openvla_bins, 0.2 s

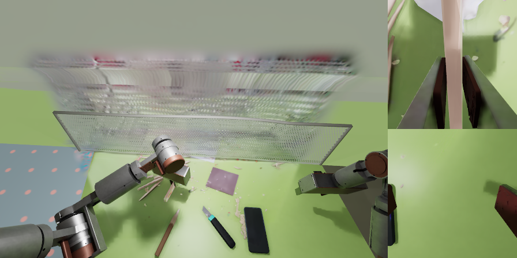R 431 233 683, 0 51 86, 100 2 0, 84. L -87 236 812, 4 64 77, 92 28 -28, 12. Base. Camera 814, -1 -71 -71

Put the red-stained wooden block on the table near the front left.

128 128 128 128 128 128 255 127 129 126 126 132 129 0 128 128 128
